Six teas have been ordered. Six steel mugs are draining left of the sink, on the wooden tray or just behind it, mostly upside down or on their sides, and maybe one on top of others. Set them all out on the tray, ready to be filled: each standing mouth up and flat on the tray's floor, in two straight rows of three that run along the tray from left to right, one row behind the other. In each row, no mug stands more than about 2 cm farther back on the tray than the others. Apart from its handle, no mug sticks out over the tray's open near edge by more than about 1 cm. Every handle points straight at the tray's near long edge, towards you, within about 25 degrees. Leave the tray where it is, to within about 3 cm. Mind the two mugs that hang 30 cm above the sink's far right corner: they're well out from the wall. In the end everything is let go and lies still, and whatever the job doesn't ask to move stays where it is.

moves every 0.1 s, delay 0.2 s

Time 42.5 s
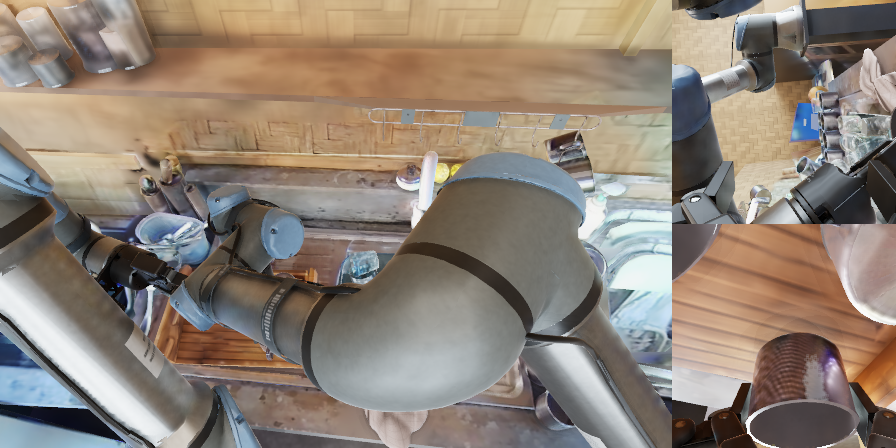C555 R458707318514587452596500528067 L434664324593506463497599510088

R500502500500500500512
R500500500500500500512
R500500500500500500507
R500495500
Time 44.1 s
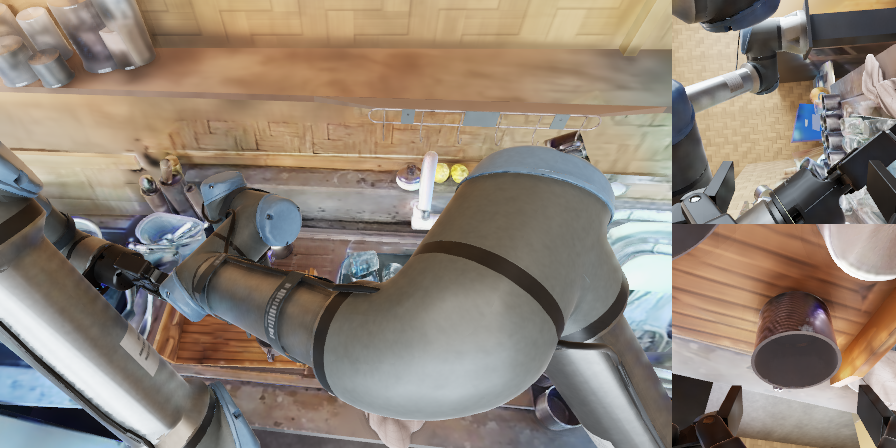C555 R459697318514586452596500528079 L429661322593506463497600509088

R499498501
R499498501
hold
hold
hold
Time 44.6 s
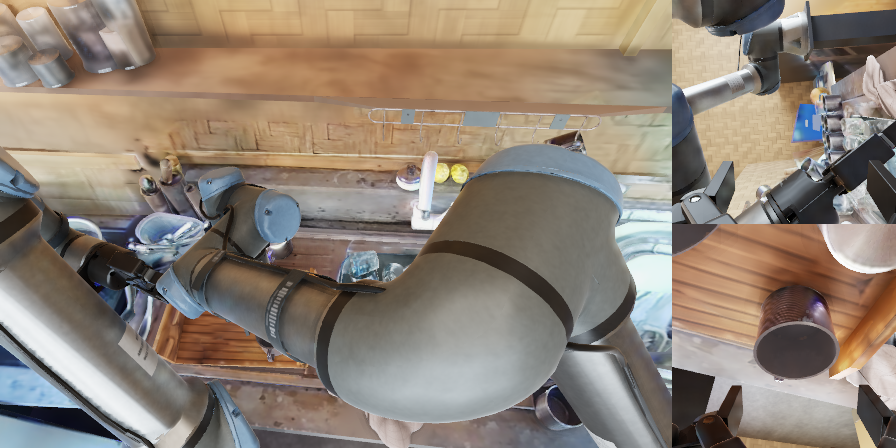C555 R458695318514586452596500528079 L427660322593506463497600510088

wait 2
R501502506502497501500
R502508521506490504500
R504514542510481507500
R506518557513473509500
R508519562514471508500
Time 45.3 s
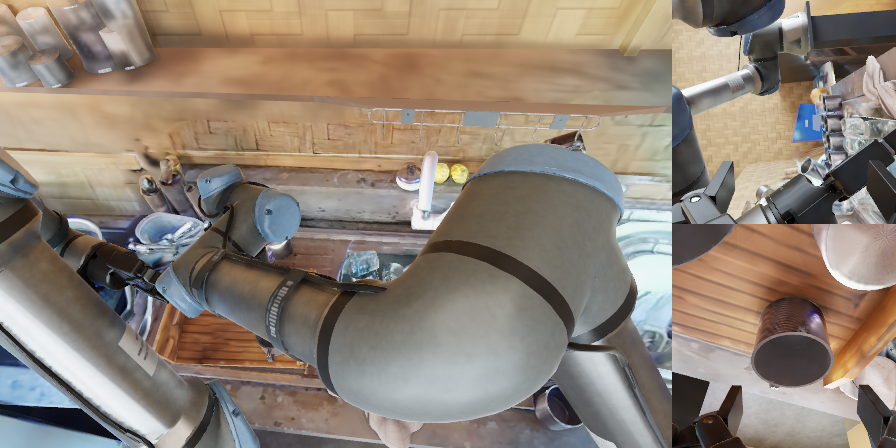C555 R459696322515589457593502536079 L427660322593506463497599510088

R507515555513474506500
R505510539509483503500
R503506518504492501500
R502504504
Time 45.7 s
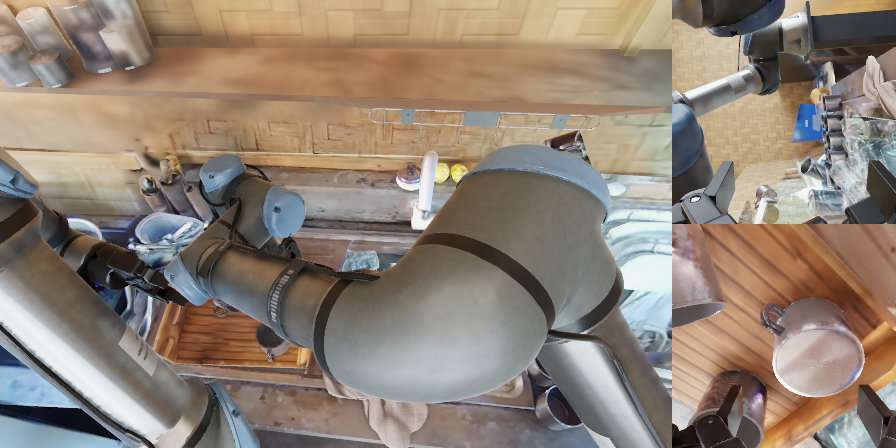C555 R461701345517596479575501566079 L427660322593506463497599510088

R501503499
R501503499
R501503499
R501503499
R500502499
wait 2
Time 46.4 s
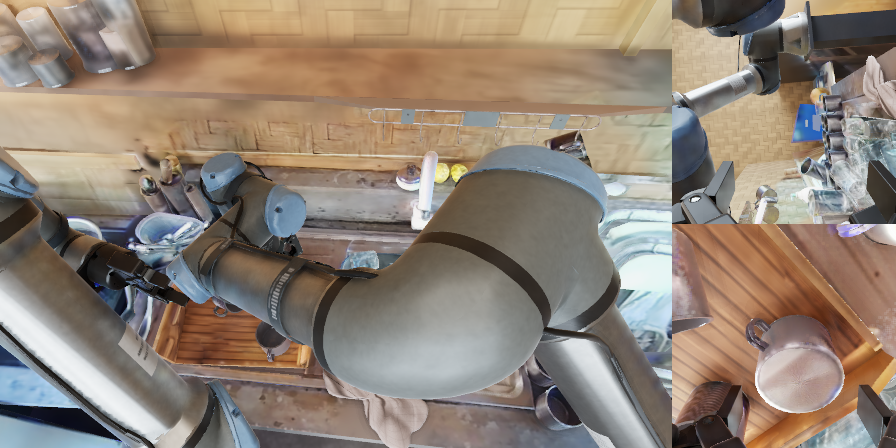C555 R461702346517597481574501568079 L427660322593506463497599510088

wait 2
R500502500
R500503500
R499504501
R500504500
R500504500
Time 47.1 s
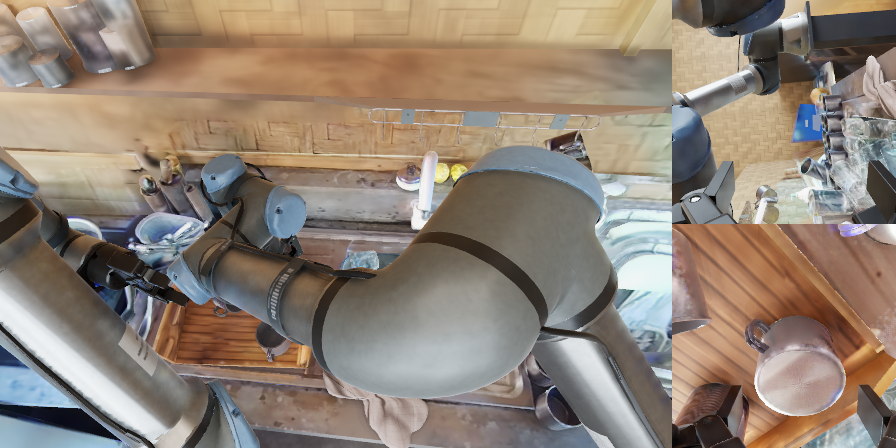C555 R461703346517597480574501568079 L427660322593506463497599510088

R500503500
R500503500
R500503500
R500503500
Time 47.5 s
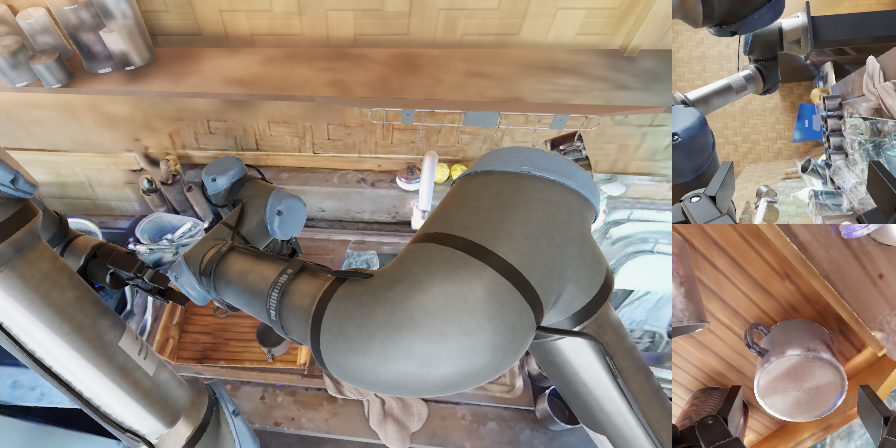C555 R461704346517597480574501568079 L427660322593506463497599510088

R500504500
R500504500
R500503500
R500503500
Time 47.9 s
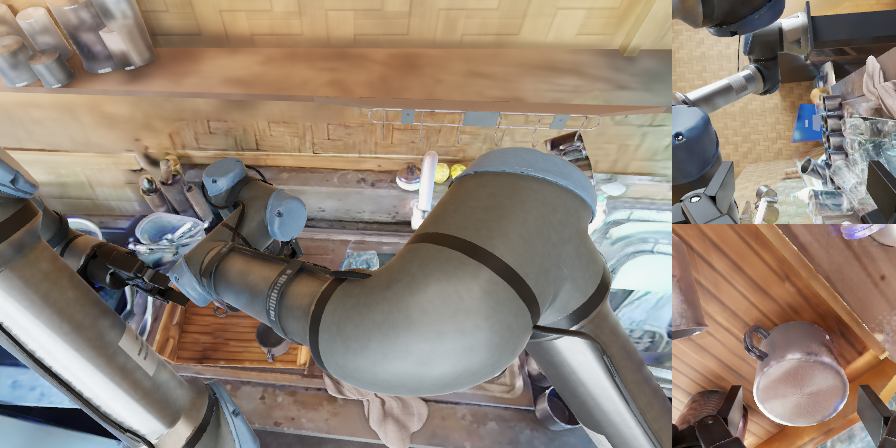C555 R461705346517597480574501568079 L427660322593506463497599510088

R500503500
R500503500
R500502500
hold
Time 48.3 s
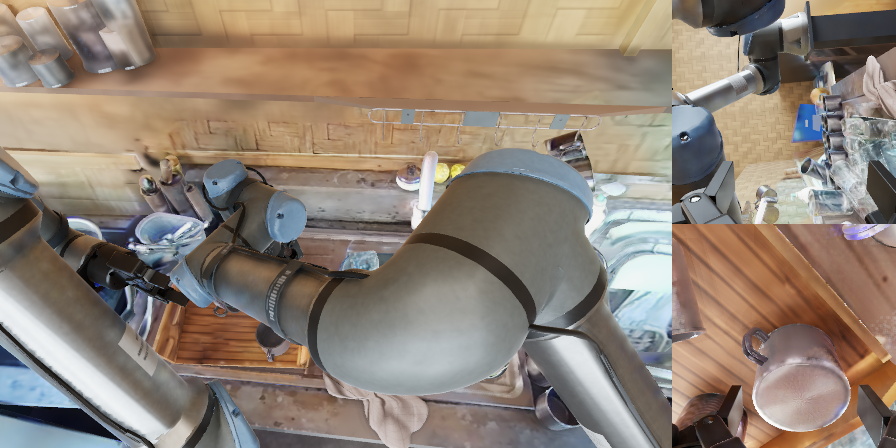C555 R461706346517597480574501568079 L427660322593506463497599510088

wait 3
R500507500 L501501501
R500512500 L502502503
R500514500 L502503503501500500500
R500509500 L502504504
R500506500 L502504503
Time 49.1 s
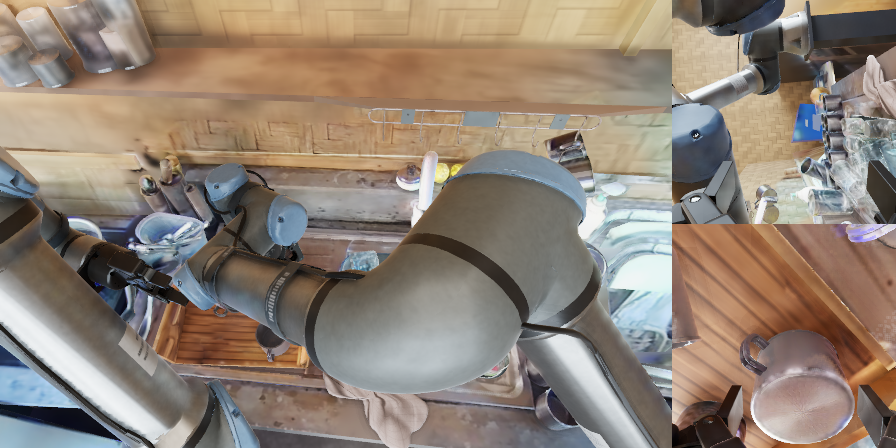C555 R461709346517597480574501568079 L428660322593506463497599510088

R500502500 L503504504501500500500
L502504504
R500500500500500500460 L502504504
R500499500500500500460 L502504504501500500500
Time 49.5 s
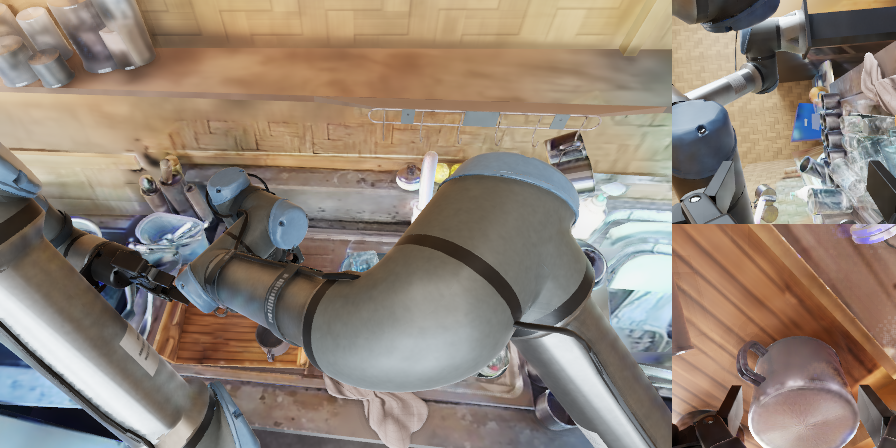C555 R461711346517597480574501568079 L428661323593507463497599511088

R500499500500500500460 L502504504
R500499500500500500469 L502504504
R500493500501500501469 L502504504
R499487500502499502469 L503504504501500500500
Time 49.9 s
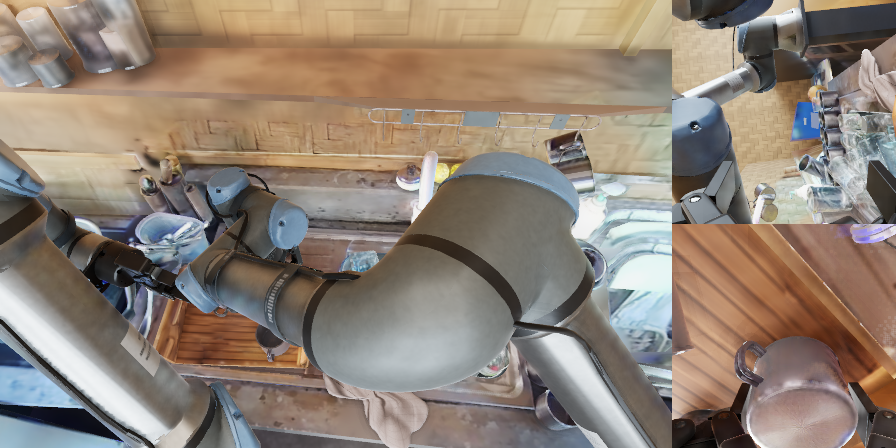C555 R461711346517597480574501568067 L429662324593507463497599512088

R499482500502499502490 L502504505
R498482500502499502490 L502504504
R498482500505498507490 L502504504
R497483500508497512490 L503504504501500500500
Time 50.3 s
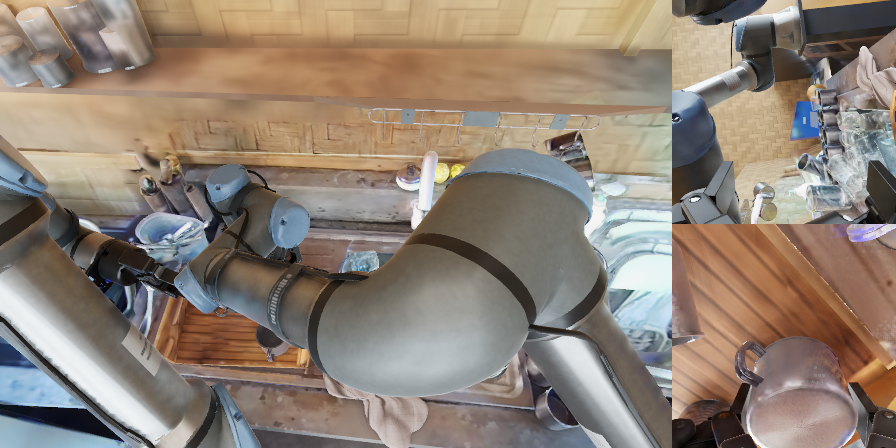C555 R461706346516597482573501568067 L430663325593508464497599513088

R496482499511496516490 L503504504
R495482498511496516490 L502504504
R495482497511496516490 L502504504501501500500
R494483497511496516490 L502504505
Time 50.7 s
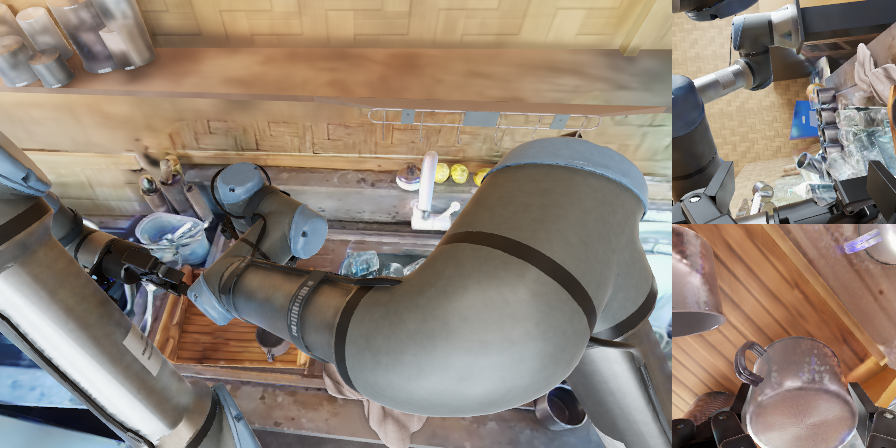C555 R460701345500600494570505571067 L431664326593508464497599513088

R493483496511496516490 L502504504502500500500
R493483496511496516490 L502504504
R493483496511496516490 L502503504
R493483495511496516490 L502503504
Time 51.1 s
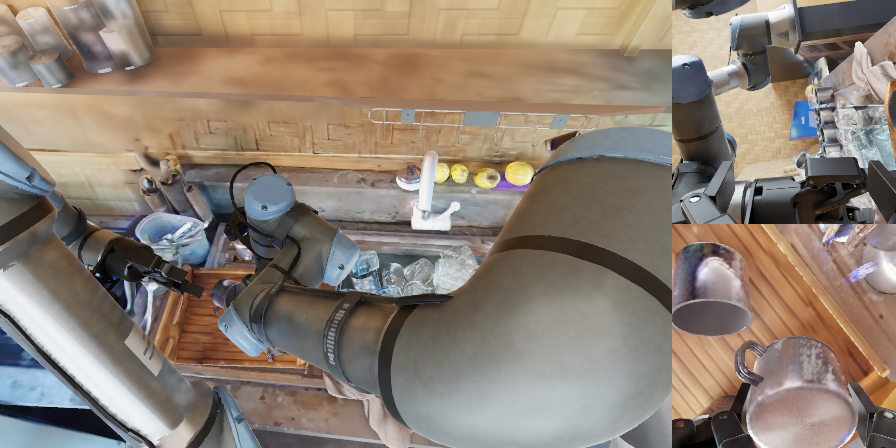C555 R458696344482598505565508575067 L431665328593508463497599515088

R493483495510496516490 L502504504501500500500
R493484495510496515490 L503504504
R493484496510496515490 L502504504
R493484496511497515490 L502504504501500500500
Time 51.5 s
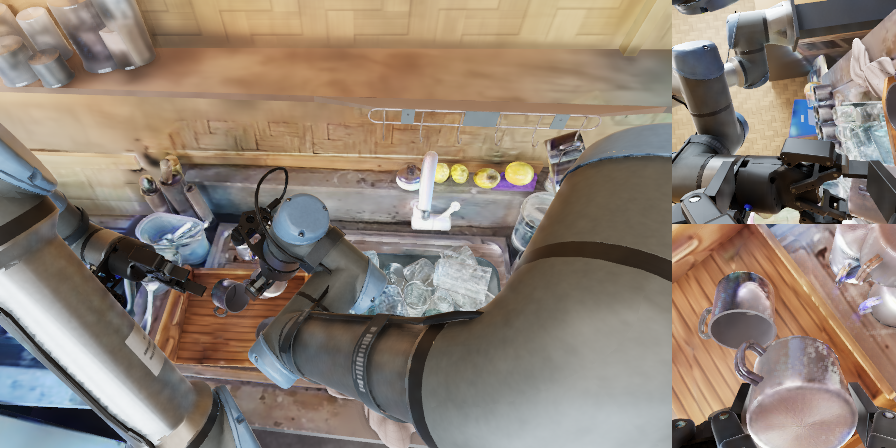C555 R455691343463591516560510579067 L432666329593509464497599516088

R493483495510496515490 L502504504
R493485495510496515490 L503504504
R494486495510496515490 L502504504501500500500
R494487496511497515490 L502504504
